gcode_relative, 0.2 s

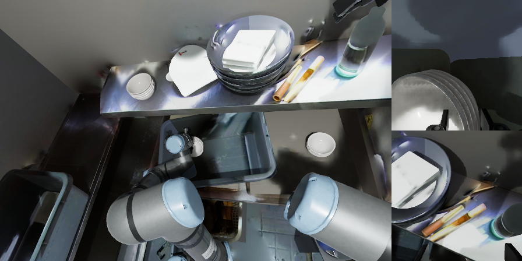R 389 -349 731, 50 5 -86, 6 -100 -3, 87. L 595 177 86, 51 -8 -86, 85 -15 51, 41. Camera 6 -3 1062, 54 12 -83, -19 -95 -26

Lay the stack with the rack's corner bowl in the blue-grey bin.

T2 G91 G1 X-3.5 Y1.4 Z5.7 A0.0 B0.0 C0.0 S41.5
